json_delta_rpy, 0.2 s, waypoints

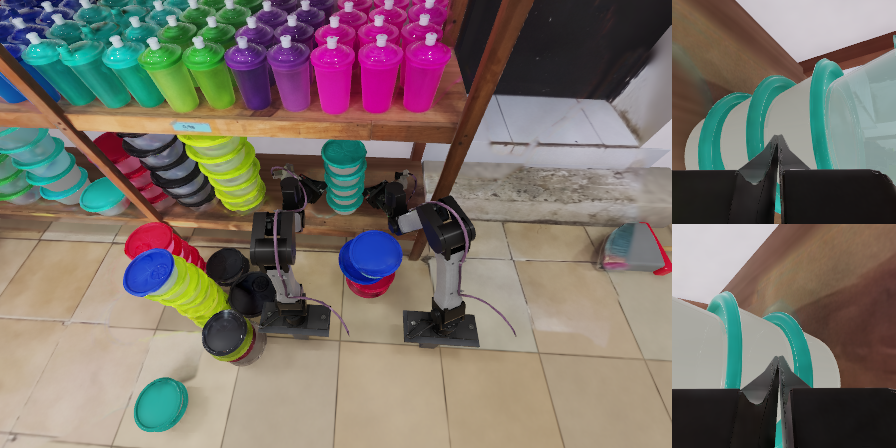R 465 27 283, 86 44 -24, 4 -54 -84, 0. L 443 171 339, 92 -33 -20, 0 -51 86, 0. Camera -256 54 1171, 53 6 -84, 7 -100 -3

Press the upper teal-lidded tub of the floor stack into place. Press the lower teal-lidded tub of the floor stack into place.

{"right": {"position": {"x": -13.6, "y": -21.9, "z": 9.4}, "rotation": {"roll": -2.9, "pitch": 0.8, "yaw": -3.4}}, "left": {"position": {"x": -8.6, "y": 17.6, "z": 0.3}, "rotation": {"roll": -0.6, "pitch": 0.9, "yaw": 1.9}}}
